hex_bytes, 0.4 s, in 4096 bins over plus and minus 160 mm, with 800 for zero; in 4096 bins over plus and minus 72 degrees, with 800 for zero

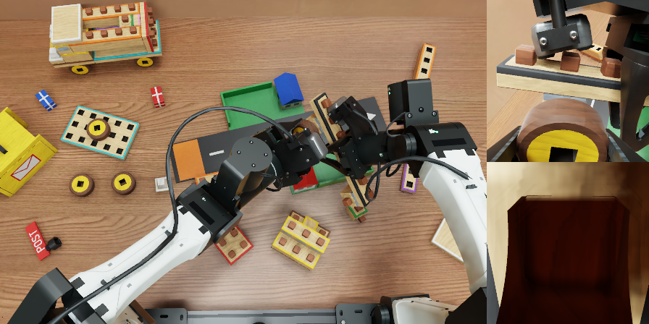R 159 720 278, -64 74 22, 64 36 68, 27. L 109 665 289, 69 30 66, 54 40 -74, 51. Camera 899, 0 94 34, 100 0 0

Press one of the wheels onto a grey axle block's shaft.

800800800800800800FFF800800800800800800E33
